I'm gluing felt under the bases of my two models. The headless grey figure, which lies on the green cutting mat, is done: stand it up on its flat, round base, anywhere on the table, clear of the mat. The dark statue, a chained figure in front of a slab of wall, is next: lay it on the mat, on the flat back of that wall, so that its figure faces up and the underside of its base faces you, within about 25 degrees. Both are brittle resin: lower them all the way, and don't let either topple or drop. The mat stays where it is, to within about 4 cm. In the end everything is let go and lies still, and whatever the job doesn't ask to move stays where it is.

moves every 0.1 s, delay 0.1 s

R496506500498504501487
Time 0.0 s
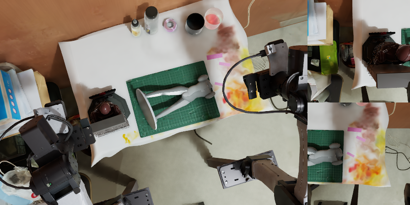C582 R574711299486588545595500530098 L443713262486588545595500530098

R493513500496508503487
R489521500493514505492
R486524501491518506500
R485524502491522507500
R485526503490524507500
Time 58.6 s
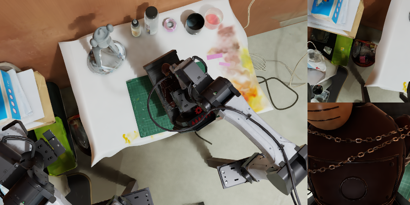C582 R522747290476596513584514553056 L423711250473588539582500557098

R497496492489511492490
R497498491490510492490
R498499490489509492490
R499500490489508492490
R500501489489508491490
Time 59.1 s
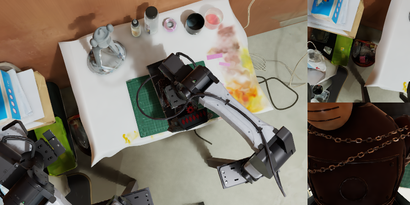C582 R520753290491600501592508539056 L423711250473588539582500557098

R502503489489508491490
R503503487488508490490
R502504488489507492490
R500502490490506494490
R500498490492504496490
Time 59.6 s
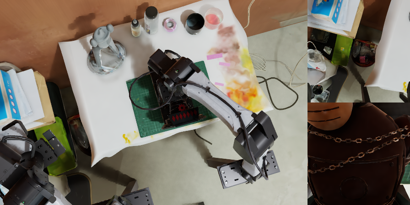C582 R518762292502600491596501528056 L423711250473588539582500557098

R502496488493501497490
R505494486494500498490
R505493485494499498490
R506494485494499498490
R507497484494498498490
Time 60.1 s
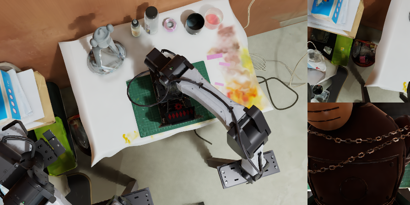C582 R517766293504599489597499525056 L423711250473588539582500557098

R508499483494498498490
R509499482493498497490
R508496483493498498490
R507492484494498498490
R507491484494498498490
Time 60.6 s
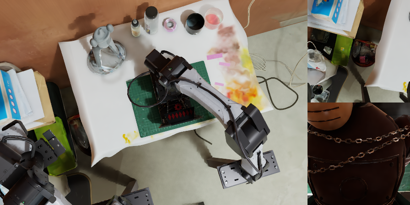C582 R517769292504599489597499525056 L423711250473588539582500557098

R508490483494498498490
R508490483494498498490
R509490483494498498490
R508490483494498498490
R509490484494498498490
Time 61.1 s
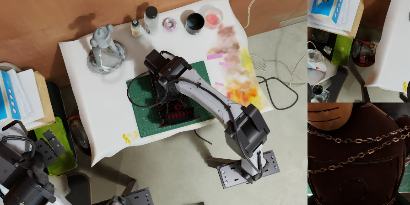C582 R517769292504599488597499525056 L423711250473588539582500557098

R508490487495499498490
R507491490497499498490
R505492495
R502493498
R501495500
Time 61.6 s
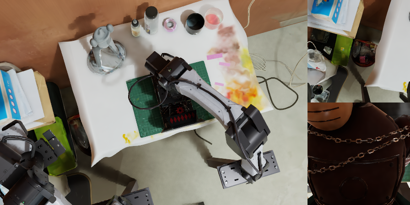C582 R519767288507598483596498527056 L423711250473588539582500557098

R500498501
hold
R499500502
R499500502
R499500502
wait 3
R499500502
hold
R499507502
R499513502
R499514502
R499518502
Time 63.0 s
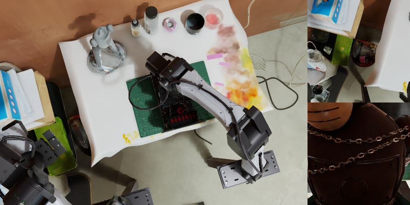C582 R519767288506598484596498527056 L423711250473588539582500557098

R501520500
R501518500
R501519500
R501519500
R501519500
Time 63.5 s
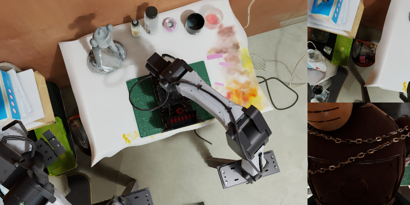C582 R518769289505599485596499527056 L423711250473588539582500557098

R501520500
R501520500
R501520500
R502518499
R502517499
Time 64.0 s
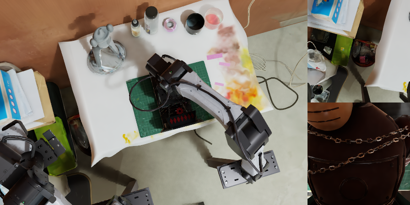C582 R518771289505599485596500527056 L423711250473588539582500557098

R502516499
R502516499
R502516499498500498490
R503514499498500498490
R502512499
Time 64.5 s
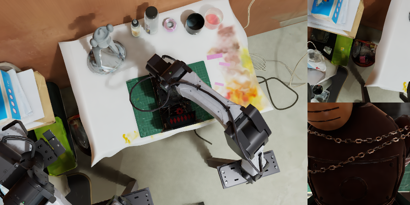C582 R518772289505599485596499527056 L423711250473588539582500557098

R501511500
R501511500
R501510500
R501510500
R501510500
R501510500
R501510500
R501510500
R501510500
R501510500
R501507500499500499540
R501505500499500499540
R501502500499500499536
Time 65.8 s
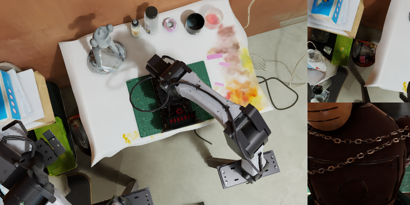C582 R519774288506599484596499527078 L423711250473588539582500557098

R499493502500500500505
R498480502
R498470503
R498457503502500501500
R500450501
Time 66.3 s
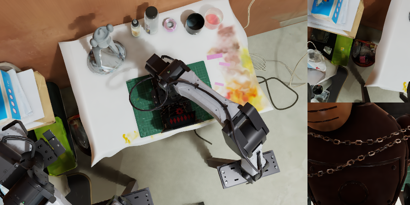C582 R518772289506598483596498527097 L423711250473588539582500557098

R503444499507500502500
R504438498513500503500
R505434497518500504500
R503431499522501506500
R503438503522502505500
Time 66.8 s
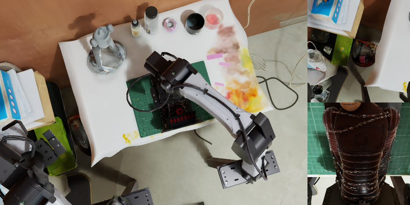C582 R517756288503600492596500529097 L423711250473588539582500557098

R505448504520503504500
R505463506514503502500
R504474505510503502500
R503480505507502502500
R503481504506502502500
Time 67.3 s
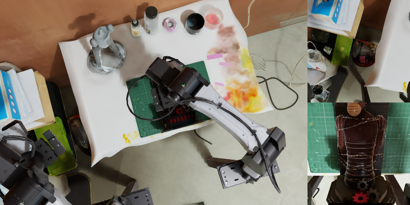C582 R517745288500600506596499529097 L423711250473588539582500557098

R502481503506502502500
R502481503506502502500
R502483503506502502500
R502488501504501502500
R501494500
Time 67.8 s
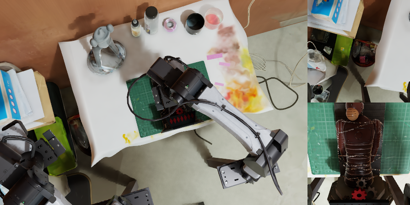C582 R518741289498599511596499527097 L423711250473588539582500557098

hold
R499502501
R498502501
R498502501
R499502501
R499503500
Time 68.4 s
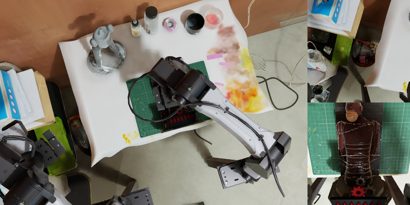C582 R518740289498599512596499527097 L423711250473588539582500557098

R499503500
R499503500
R499503500
R499503500
R499503500
R499503500
R499502500
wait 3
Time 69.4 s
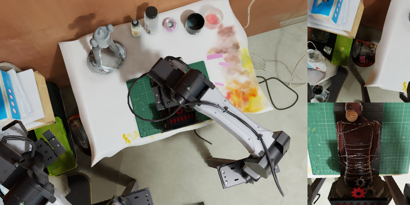C582 R518740289498599512596499527097 L423711250473588539582500557098

hold
hold
hold
hold
hold
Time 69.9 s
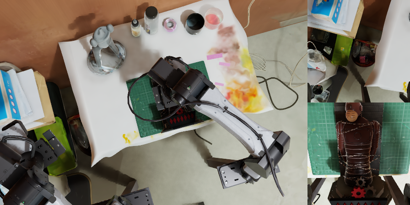C582 R518740289498599512596499527097 L423711250473588539582500557098

done
